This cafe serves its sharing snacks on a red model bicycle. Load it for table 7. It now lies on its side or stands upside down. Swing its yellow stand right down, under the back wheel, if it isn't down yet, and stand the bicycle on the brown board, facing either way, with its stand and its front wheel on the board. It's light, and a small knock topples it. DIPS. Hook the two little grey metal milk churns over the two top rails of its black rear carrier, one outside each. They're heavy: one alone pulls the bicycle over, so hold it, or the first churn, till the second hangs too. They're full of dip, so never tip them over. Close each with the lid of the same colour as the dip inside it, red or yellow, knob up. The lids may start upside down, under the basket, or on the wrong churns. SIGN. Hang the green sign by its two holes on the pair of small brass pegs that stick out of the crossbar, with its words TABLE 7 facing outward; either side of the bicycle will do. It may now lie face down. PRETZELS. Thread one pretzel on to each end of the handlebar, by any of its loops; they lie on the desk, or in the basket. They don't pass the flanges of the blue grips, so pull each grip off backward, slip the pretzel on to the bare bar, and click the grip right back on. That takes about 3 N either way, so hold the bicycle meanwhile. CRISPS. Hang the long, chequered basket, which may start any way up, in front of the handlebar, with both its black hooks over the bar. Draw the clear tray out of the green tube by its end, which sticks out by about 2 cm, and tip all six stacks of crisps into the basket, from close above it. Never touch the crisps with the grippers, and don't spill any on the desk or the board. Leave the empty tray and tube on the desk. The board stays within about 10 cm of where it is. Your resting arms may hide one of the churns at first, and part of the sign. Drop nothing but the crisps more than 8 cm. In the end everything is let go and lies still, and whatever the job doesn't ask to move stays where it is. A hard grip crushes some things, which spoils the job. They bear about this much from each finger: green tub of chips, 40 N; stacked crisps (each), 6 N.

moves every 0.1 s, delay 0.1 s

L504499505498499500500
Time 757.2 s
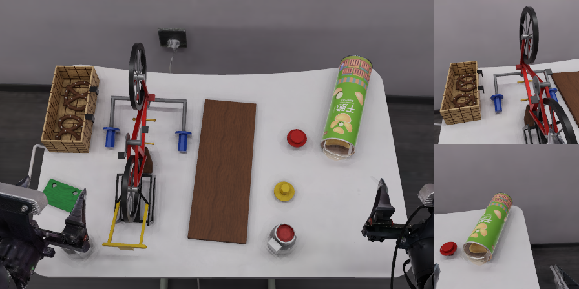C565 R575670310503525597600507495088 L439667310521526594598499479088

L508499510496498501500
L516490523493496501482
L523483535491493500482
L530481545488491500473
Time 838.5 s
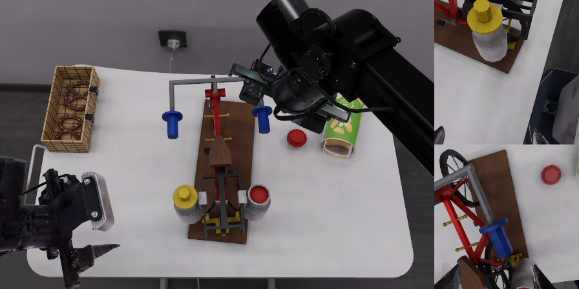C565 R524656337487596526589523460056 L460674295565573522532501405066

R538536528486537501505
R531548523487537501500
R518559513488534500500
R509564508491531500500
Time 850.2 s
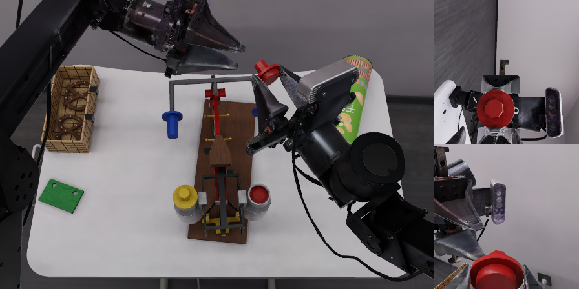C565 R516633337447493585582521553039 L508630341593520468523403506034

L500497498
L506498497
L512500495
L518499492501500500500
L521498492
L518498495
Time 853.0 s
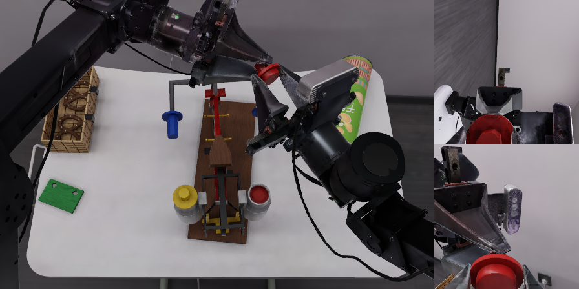C565 R516633337447493585582521553039 L517632338593521469524403506034

L500500500500500500466
L500500500500500500481
L500500500500500500485
L500500500500500500485
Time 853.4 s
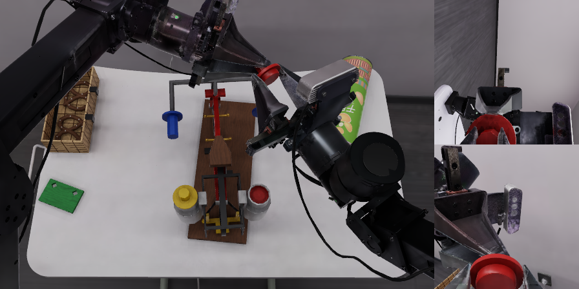C565 R516633337447493585582520553039 L517632338593521469524403506016

L500500500500500500485
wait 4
R500500500500500500524
R500500500500500500524
R500500500500500500520
hold
hold
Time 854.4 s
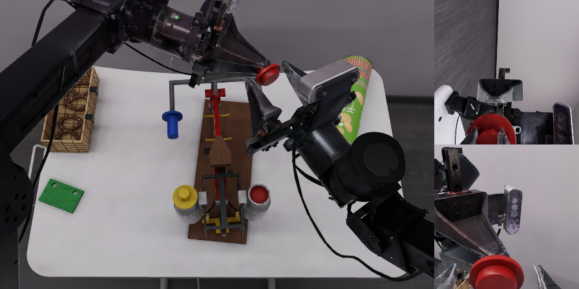C565 R516632337447492585582520553061 L517632338593521469524403506016

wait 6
R504501493
R508502487 L500500501
R514503479
R518505474
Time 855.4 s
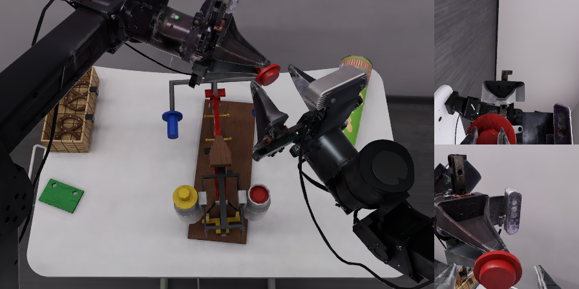C565 R519631333448491585582521553062 L517632338593521469524403506016

R525492481 L493499502
R531481491 L486498504
R529479497 L484506490512503503490
R522482498497498498500 L486516476523506506490
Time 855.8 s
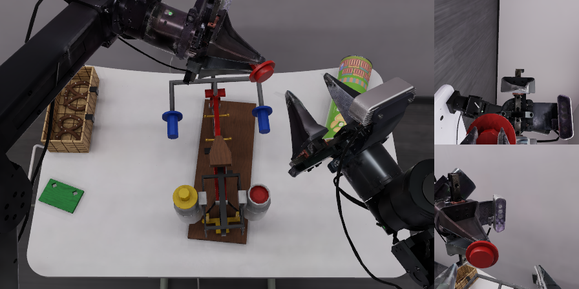C565 R530624327449489585583520552062 L514631338593522470525403503016

R514492499497498498500 L489523461533509509490
R508496499497499499500 L491524457539510509490
R503501500 L492529458540512509490
L492532462541513509490
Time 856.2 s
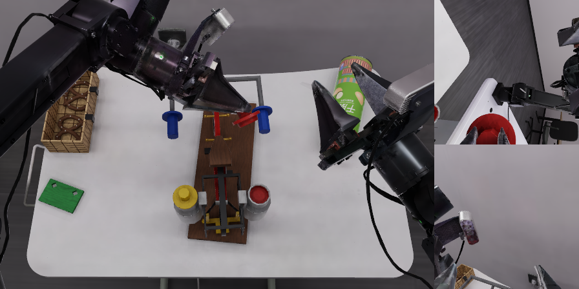C565 R536619327448491585583519553062 L510639323585544472533413464016

R499503500 L495536469540515509490
R499502500 L498536475540516509490
R500502501 L507537485539517510490
R500502501 L514537493539518510490
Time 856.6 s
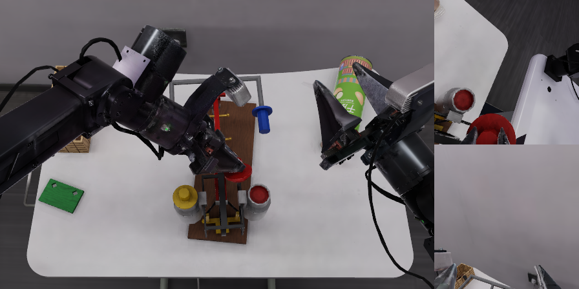C565 R536619327448492585583519553062 L508652309574565483530446421016

R499502500 L521535502536517510490
R499502500 L525533507533516510490
R500502501 L520529509525512507490
R500502501 L514525509518508505490
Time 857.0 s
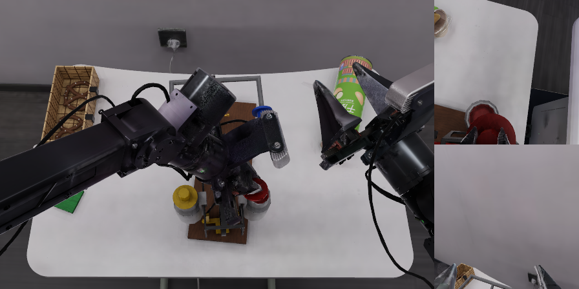C565 R536619327448492585583519553062 L516665307562578498513487402016

R499502500 L507518507510504502490
R499502500 L502515504504501501490
R500502501 L500509503
R500502501 L500505503
